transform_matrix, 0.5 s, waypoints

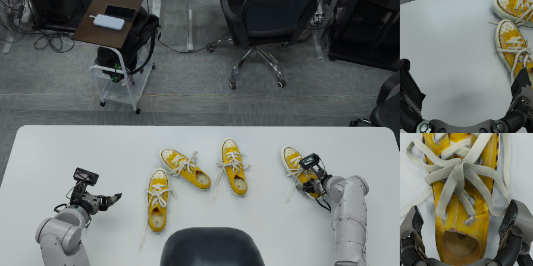R 565 -422 23, 47 25 -85, 49 -87 1, 108. L 457 334 198, 78 -23 -58, -29 -96 -1, 121. Camera 61 14 1313, 48 0 -88, 2 -100 1
right matrix: 0.738 0.489 0.465 0.565 0.418 -0.872 0.254 -0.422 0.530 0.007 -0.848 0.023; gripper: 0.108
left matrix: 0.558 -0.292 0.777 0.457 -0.176 -0.956 -0.233 0.334 0.811 -0.007 -0.585 0.198; gripper: 0.121

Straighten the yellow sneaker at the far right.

right matrix: 0.741 0.488 0.461 0.567 0.416 -0.873 0.254 -0.420 0.527 0.004 -0.850 0.021; gripper: 0.037
